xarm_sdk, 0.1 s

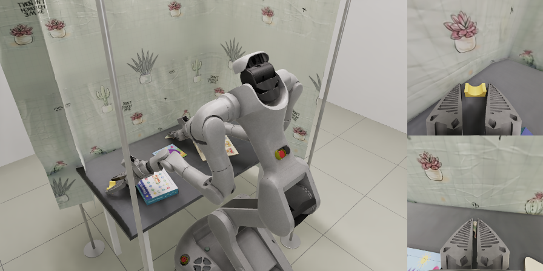R 674 -69 20, 86 13 -49, 14 -99 -1, 10. L 486 417 26, 58 61 -54, 72 -69 0, 79. Base. Camera -673 810 1103, 63 -54 -56, -65 -76 0
right.set_servo_cartesian([674.2, -69.0, 20.2, -178.9, -60.6, 7.1])
right.set_gripper_position(67)
left.set_servo_cartesian([486.3, 416.8, 26.4, -179.9, -57.4, 45.9])
left.set_gripper_position(556)
base.move(0.0, 0.0, 0.0)

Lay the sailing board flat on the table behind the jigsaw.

right.set_servo_cartesian([674.9, -68.8, 20.4, -179.3, -60.7, 7.5])
right.set_gripper_position(0)
left.set_servo_cartesian([486.1, 419.8, 26.0, -179.2, -57.7, 45.4])
left.set_gripper_position(565)
